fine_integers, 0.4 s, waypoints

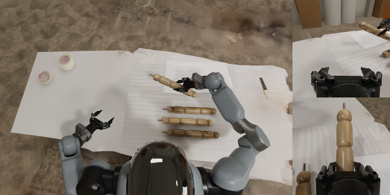R 587 -103 126, 28 65 -71, 95 -30 10, 49. L 369 310 188, 75 -44 -50, -50 -87 1, 90. Camera -1 0 1277, 40 7 -91, 3 -100 -6
58732,-10310,12555,-20665,-15790,-9363,4902,36873,31026,18842,24243,-6432,13998,8955

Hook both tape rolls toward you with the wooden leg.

61994,-2845,16810,-20342,-9853,-12910,624,41389,20987,16899,24057,-6547,14055,7917
